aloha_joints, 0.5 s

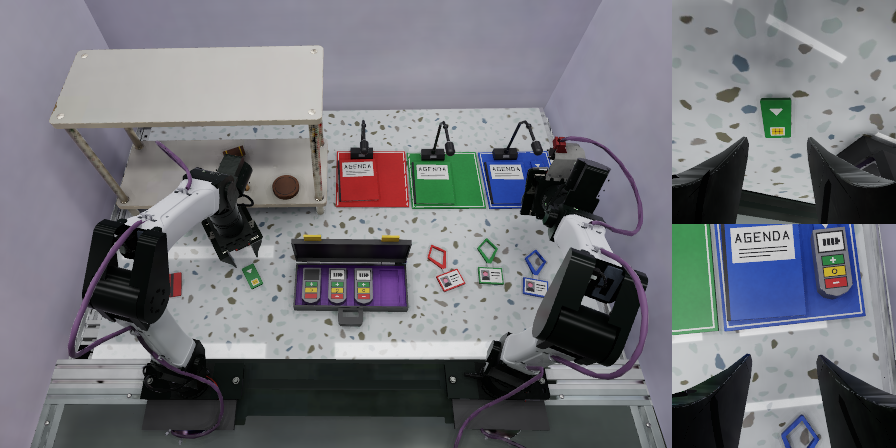R joints -23 84 47 -1 -14 -12, 372 -436 106, 79 -9 -60, -10 -99 2, 51. L joints -15 96 63 -54 -2 -43, 260 221 58, 6 3 -100, 48 -88 0, 50. Camera -176 -5 964, 49 2 -87, 0 -100 -2
[-0.255, 1.676, 1.105, -0.951, -0.043, -0.757, 0.58, -0.408, 1.467, 0.814, -0.009, -0.245, -0.212, 0.59]

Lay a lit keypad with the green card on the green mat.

[-0.255, 1.676, 1.105, -0.951, -0.043, -0.757, 0.58, -0.216, 1.219, 0.664, -0.177, -0.044, -0.080, 0.60]
